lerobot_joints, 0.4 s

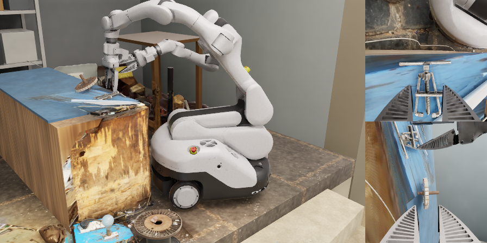R joints -88 -42 39 -152 -31 -9 47, 497 -272 682, 91 25 -34, 33 8 94, 42. L joints -79 -6 141 -63 -54 -18 -67, 543 -52 623, 7 -3 -100, -52 85 -6, 62. Base. Camera 470 1918 1133, -15 -93 -34, -99 16 0
{"right_j1.pos": -88.0, "right_j2.pos": -41.8, "right_j3.pos": 39.0, "right_j4.pos": -152.4, "right_j5.pos": -31.1, "right_j6.pos": -8.8, "right_j7.pos": 46.9, "right_grip.pos": 35, "left_j1.pos": -78.6, "left_j2.pos": -5.7, "left_j3.pos": 141.3, "left_j4.pos": -63.0, "left_j5.pos": -53.8, "left_j6.pos": -17.9, "left_j7.pos": -67.2, "left_grip.pos": 52, "forward.pos": 0.0, "left.pos": 0.0, "turn_left.pos": 0.0}

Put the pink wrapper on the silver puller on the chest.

{"right_j1.pos": -88.0, "right_j2.pos": -41.8, "right_j3.pos": 39.0, "right_j4.pos": -152.4, "right_j5.pos": -31.1, "right_j6.pos": -8.8, "right_j7.pos": 46.9, "right_grip.pos": 36, "left_j1.pos": -86.4, "left_j2.pos": 5.0, "left_j3.pos": 142.8, "left_j4.pos": -71.2, "left_j5.pos": -53.8, "left_j6.pos": -24.1, "left_j7.pos": -67.6, "left_grip.pos": 53, "forward.pos": 0.0, "left.pos": -0.1, "turn_left.pos": -0.1}
